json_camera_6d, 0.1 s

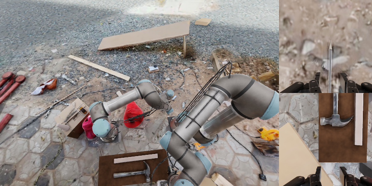R 182 502 707, 5 46 89, -11 -88 46, 40. L 343 158 1544, 4 52 85, -21 -83 52, 42. Camera 1471, -2 -46 -89
{"right": {"position": [0.182, 0.502, 0.707], "rotation": [-0.993, 0.119, -0.002, -0.107, -0.882, 0.460], "gripper": 0.040}, "left": {"position": [0.343, 0.158, 1.544], "rotation": [-0.978, 0.197, -0.073, -0.206, -0.832, 0.516], "gripper": 0.042}}

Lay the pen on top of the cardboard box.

{"right": {"position": [0.182, 0.502, 0.707], "rotation": [-0.993, 0.119, -0.002, -0.107, -0.882, 0.458], "gripper": 0.039}, "left": {"position": [0.344, 0.157, 1.546], "rotation": [-0.978, 0.198, -0.072, -0.206, -0.832, 0.516], "gripper": 0.002}}
